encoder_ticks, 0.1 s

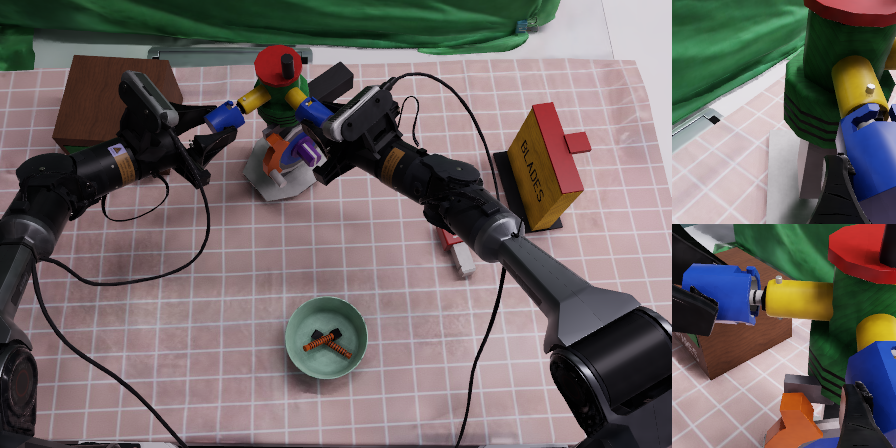R joints 26 103 -71 -67 -21 58, 440 15 212, 63 70 -33, 75 -67 0, 35. L joints 2 95 -61 91 -49 -71, 430 151 213, 60 -72 -34, -76 -64 3, 35. Camera 10 -3 912, 37 -1 -93, 1 -100 1
2343,3223,1245,1285,1810,2710,35,2071,3126,1354,3082,1494,1241,35

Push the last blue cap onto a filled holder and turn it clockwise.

2343,3223,1245,1285,1810,2710,0,2070,3130,1351,3075,1498,1238,0
